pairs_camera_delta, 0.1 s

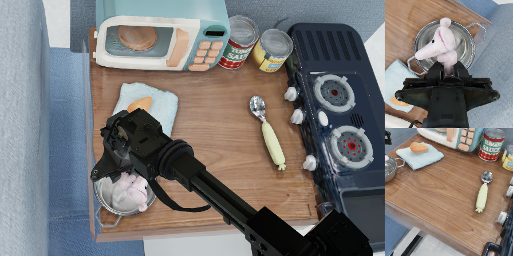R -110 67 713, -24 42 87, -80 43 -43, 13. Camera 740, 23 -43 -87

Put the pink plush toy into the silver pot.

position x=-4 y=+6 z=+10 rotation rx=+0.0 ry=-0.2 rz=-0.6 grip=-7
